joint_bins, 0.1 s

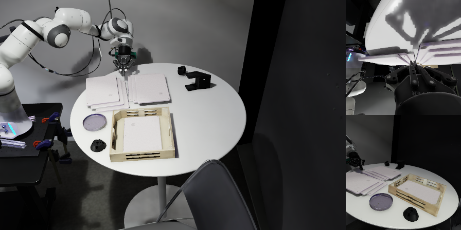R joints 42 56 5 -60 -41 71 142, 542 294 52, -2 -84 -55, 100 -3 2, 7. Camera 828 -1202 1006, 0 76 -65, 100 0 0

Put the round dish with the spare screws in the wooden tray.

128 128 128 128 128 128 128 20
